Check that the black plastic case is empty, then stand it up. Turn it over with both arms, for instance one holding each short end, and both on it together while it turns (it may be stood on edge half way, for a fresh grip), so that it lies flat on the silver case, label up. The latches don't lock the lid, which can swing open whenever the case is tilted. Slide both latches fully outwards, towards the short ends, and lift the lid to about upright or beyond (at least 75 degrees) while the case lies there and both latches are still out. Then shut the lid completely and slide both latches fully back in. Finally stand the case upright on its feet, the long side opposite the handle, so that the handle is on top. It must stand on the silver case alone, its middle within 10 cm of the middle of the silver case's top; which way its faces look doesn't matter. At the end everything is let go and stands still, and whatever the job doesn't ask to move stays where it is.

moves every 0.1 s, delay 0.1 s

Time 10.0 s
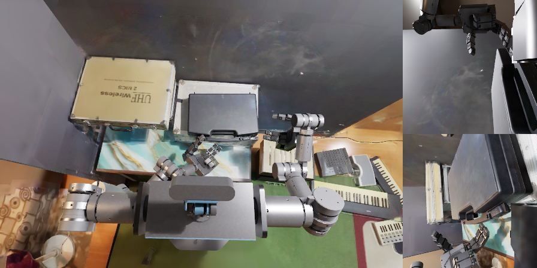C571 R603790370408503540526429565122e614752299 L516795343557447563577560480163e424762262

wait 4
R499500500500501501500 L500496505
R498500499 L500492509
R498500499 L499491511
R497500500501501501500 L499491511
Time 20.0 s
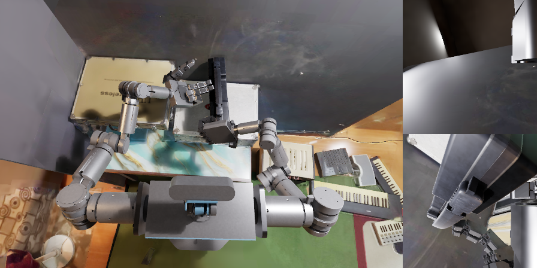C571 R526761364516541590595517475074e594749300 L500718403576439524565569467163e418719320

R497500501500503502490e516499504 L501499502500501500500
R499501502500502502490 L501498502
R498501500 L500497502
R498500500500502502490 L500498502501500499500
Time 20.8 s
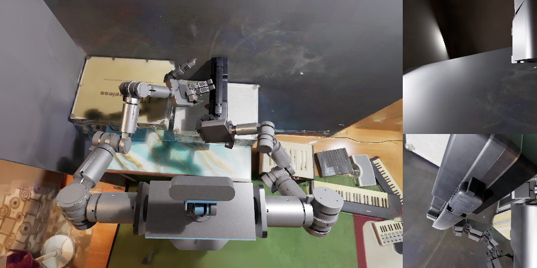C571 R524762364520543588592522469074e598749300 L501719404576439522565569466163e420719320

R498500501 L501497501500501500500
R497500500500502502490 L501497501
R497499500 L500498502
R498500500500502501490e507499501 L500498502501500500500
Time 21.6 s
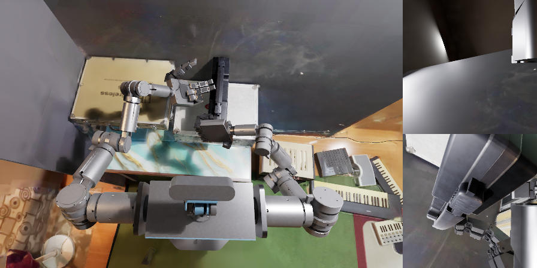C571 R522762365523543588590524465074e601750300 L502719404577439520563569466163e420717320

hold
hold
hold
R499505498501499501490 L498503496501500500500
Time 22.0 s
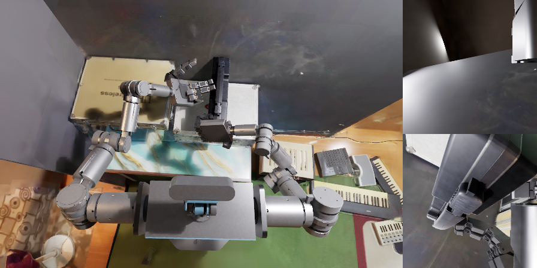C571 R522762365523543588590524465074e601750299 L502719404577439520564569465164e420718320

R497511495503499501490 L497507491502499500500
R499508497 L498505494
R500508496 L500506494502500500500
R500511495502500500490 L500505492
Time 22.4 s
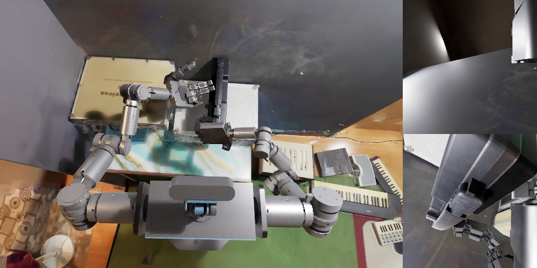C571 R522765364522540589590526466073e601752296 L501720402576438519565569468163e419723319

R500509496 L500505493502500500500
R500504498 L494502498
L488502500
Re505498503 L485501500
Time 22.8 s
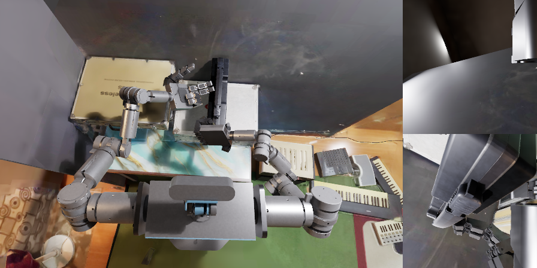C571 R521766363521537591590528468073e602754294 L499721400576437517565570470163e417727317

Re506498503 L487501501
R507500500500500500520 L489499501
R512500499500500500520 L490496500
R509501500500500500507 L494497500
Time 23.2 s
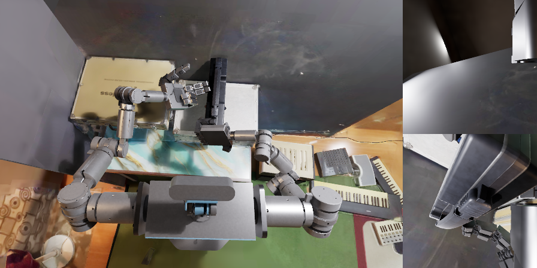C571 R523766363520537591591528468087e604754295 L494721400576438518565570470163e414729318

R505501500500500500518 L494497501
R506501500500500500518 L493495500
R505501500500500500516 L492493500
R504501500499500500509 L492491500
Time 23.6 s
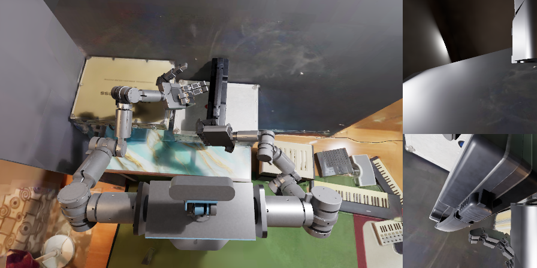C571 R525767362521538590591527468113e606754294 L492720400576438518564570470163e413729318

R502498494 L492497500498499499500
R501497488 L491503499496499499500
R499497486 L491504498496499499500
R499497487 L491505498496498498500
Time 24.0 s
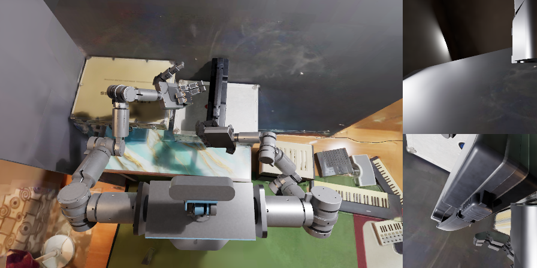C571 R526766359520538590591528468119e607755292 L488719400575437521566568468163e411729319

R500496487 L491505498496498498500
R499497486 L490505499496498498500
R499498490e494505493 L493504499497499499500
R500494498502500500500e494501498 L496503499498499500495
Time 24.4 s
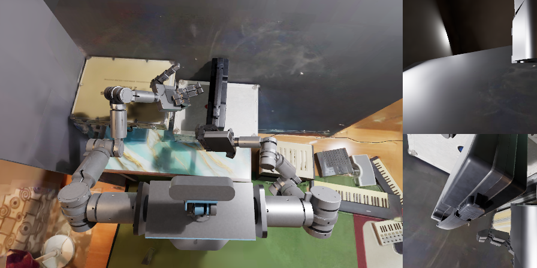C571 R526765354520538590591527468119e607757291 L484720399573437526568565466163e409730318

R499488502503499500500 L497502499498499499495
R499487504503499500500 L497502499
R499487504503499500500 L497502499499499499500
R499486504503499500500 L497502499
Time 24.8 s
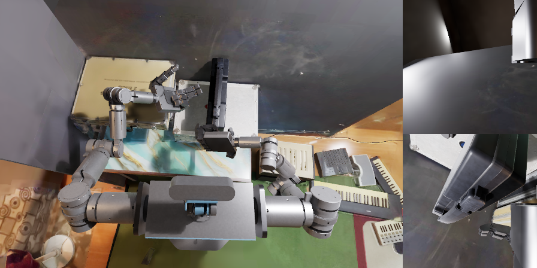C571 R526761354520535592591528470119e605756292 L483721399572437529569563465159e409731318

R499486504503499500500 L497502498498499499500
R499486505503499500500 L497502498
R500488504503499500500 L497502499499500500500
R502488504503499500505 L497502499498499499500
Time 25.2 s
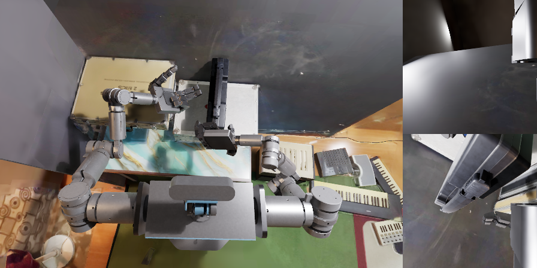C571 R525755356518531593592529473119e605754295 L482722398571436531570561465159e408733317

R504488505503499499505 L497502499
R506488505503500499500 L497502499499500499500
R506488505504500500500 L497501499498499499500
R505489505504499500500 L497502499
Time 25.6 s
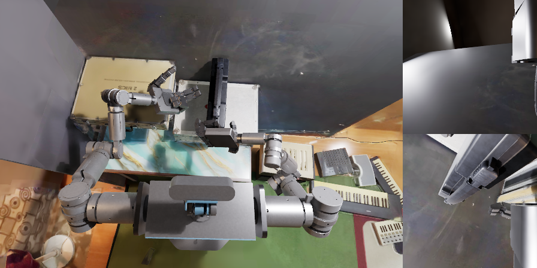C571 R527749358517526595592530475124e606752297 L480722398569436533572559464159e408734317

R505489505503499499500 L497502498499499499500
R506488505503500500500e498497504 L497502498498499499500
R506488505503500500500e498498502 L498502499
R506490504503499499500 L498501499498499499495
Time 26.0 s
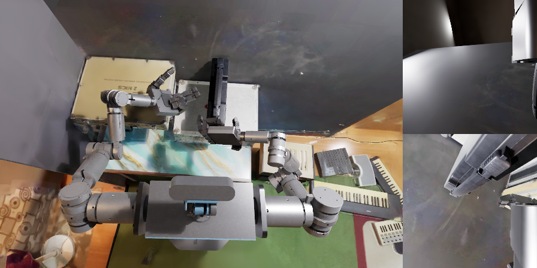C571 R529744360516521596593530478124e607750299 L479723397568436536573558463159e407735316

R508490505504499499500 L498501497497499498495
R509490505504500499500 L499501496497499498500
R509490505503500499500 L499501497497499499500
R509491505503500499500 L499501497498499499500
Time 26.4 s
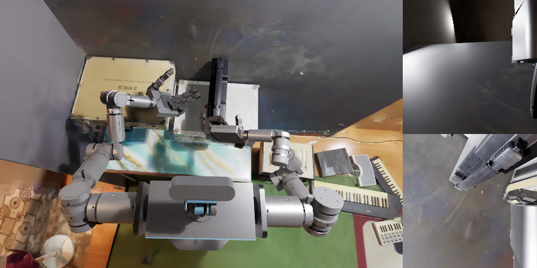C571 R532740362515515598593530480124e608749301 L478724396566436540575555462155e407736316

R510491505504500499500 L498501497498499498500
R509491505504500499500 L498501497497499498500
R509491505503500499500 L499501497497499499500
R510492505503500498504 L499502495496499498500
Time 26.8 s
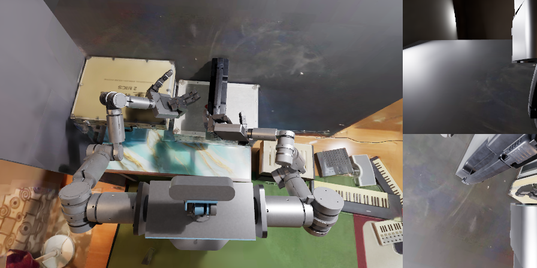C571 R536736364515510598594530482124e611747302 L477724395564437543577551462155e407737315

R511493505504500498500 L499502492494498497500
R511493505504500498500 L500502491494498496500
R511494505503500498500 L500502492494498496500
R509494505503500499500e500500501 L499503493495498497500
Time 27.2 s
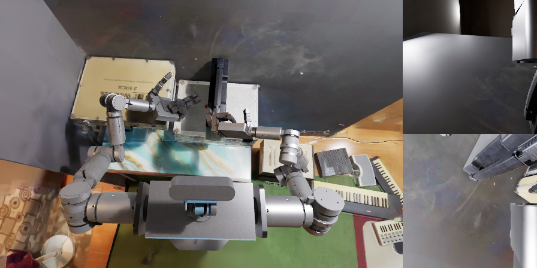C571 R541733366515504599595528484129e613746303 L477725392560438550580544460155e408739314

R510495505503500499500e499501500 L501502490494498497493
R510496504502499498500 L502502487491498495493
R511496504503500498500 L502501486491498495500
R509497504503500499500 L501501490494498496500
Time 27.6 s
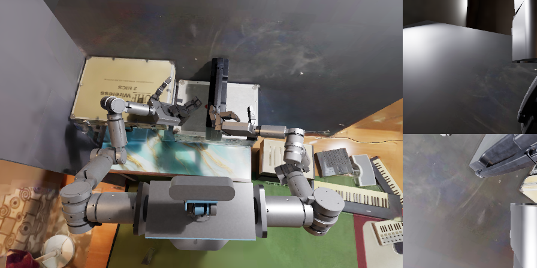C571 R545730368514498599596526487129e615745303 L477726386553441561585533458149e410741312

R509498505502500499500 L502502490494499496500
R511497506503500498500 L503503487491498495500
R512496506503500497500 L504502486491497494500
R509498504502500498500 L503501489494498496500
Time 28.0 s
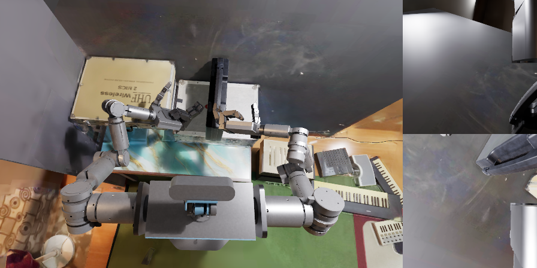C571 R549729370513494599596524489129e617745303 L478727382548445568587523458149e413743310

R508498505503500498505e499502499 L503501490494498497493
R510499507504499497505e499502499 L504502488492498495493
R510499508504499497500 L505503486491498494500
R508499507502500498500 L503502489492498496500
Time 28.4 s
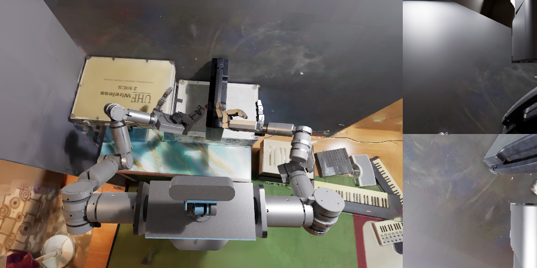C571 R553727373512487598597521491134e618745303 L479727377542450576590513459143e416745307

R508499507503500497500 L504502490494498497500
R509500509505499497500 L505503489493497496500
R509501509504499497500 L506504487492498496500
R510501509504500497500 L507503487493498496500
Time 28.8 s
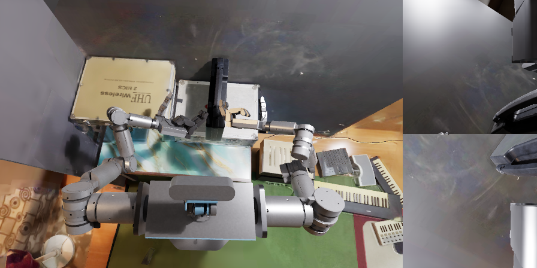C571 R556727376510481598598517493134e621744303 L481729372536457583592503461143e420747304

R507500506503500498500 L504501492496498498500
R506501507503499498505 L505503493496499498493
R507502510504499497505 L507506491494499497493e499505494
R508503511504499496500e499502499 L508507490494498497500e498506493
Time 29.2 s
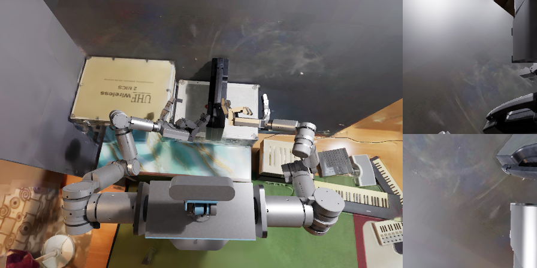C571 R559727379507475597599513496138e622744303 L483730368532463587593495464137e423748301

R508503511504499496500e498502499 L508507490494498498500
R507502510504499497500 L509506489494498498500
R506502507503500497500 L507504492496499498500
R506503508503500497500 L506505493496499498500e496505497
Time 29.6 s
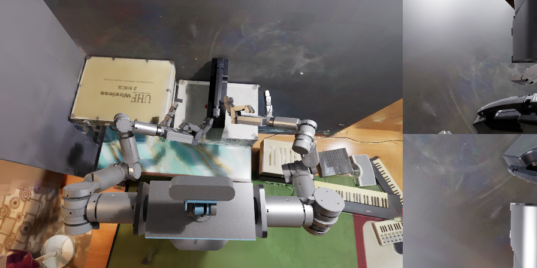C571 R562728383504469595600508498139e623745302 L486733364528470591594489467136e424750297

R506503510505498496500 L508507493494499498500e494505496
R506505511505499496500 L509507492495499498500
R506505511505499496500 L508507492495499498500
R506504511505498496500 L509508491494499498500
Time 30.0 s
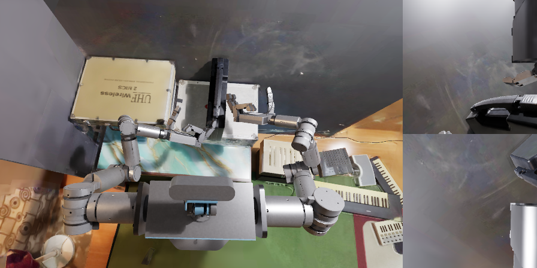C571 R565729388500461592600503501139e624745301 L489735361526476594594484470136e424752295

R504503507503499498500 L506505494496499499500
R503504507503499497508 L506504495497499499493e492504499
R504505510504499496508 L508506493495498498493e491506498
R505505511504499496500 L509509492494499498500
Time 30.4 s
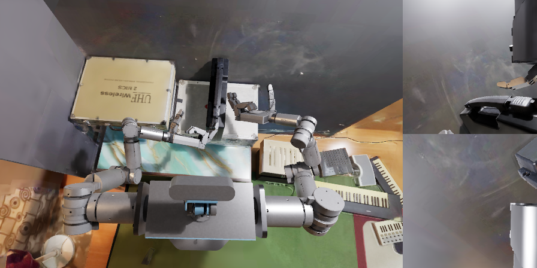C571 R567730392496455589600497503146e626745301 L492737358523482596594479474132e425753292

R504505511504498496500 L509508492494498498500
R505506512504498496500e497501500 L509508492495498498500
R504504510504499497500e496502500 L508506493496499499500e495504497
R503504509504499497500 L508507494495498499500e493503499
